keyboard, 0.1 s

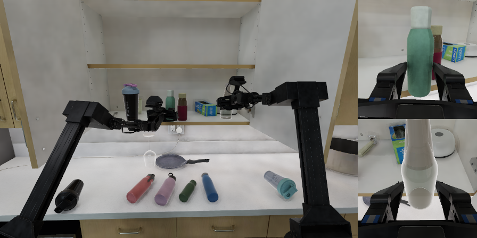R 252 194 977, -5 34 94, 100 0 5, 58. L -50 200 958, 31 -18 93, 95 -1 -31, 48. Camera 627, 0 25 97, 100 0 0

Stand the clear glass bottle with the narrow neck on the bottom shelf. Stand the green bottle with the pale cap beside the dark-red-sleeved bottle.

R> a1 w12 x22 L> d2 w11 x17
